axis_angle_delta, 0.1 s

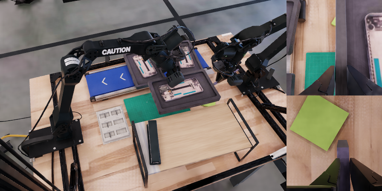R 12 -277 95, 1 25 -97, 100 0 1, 9. L 21 -50 206, -2 -56 -83, -100 5 -1, 11. Camera -526 279 894, 57 -19 -80, -32 -95 0

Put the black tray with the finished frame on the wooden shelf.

right position: 0.0 0.0 0.0; gripper: 0.0
left position: -9.4 -0.9 -0.3; rotation: 0.10 0.40 -0.91 0.9; gripper: 0.0
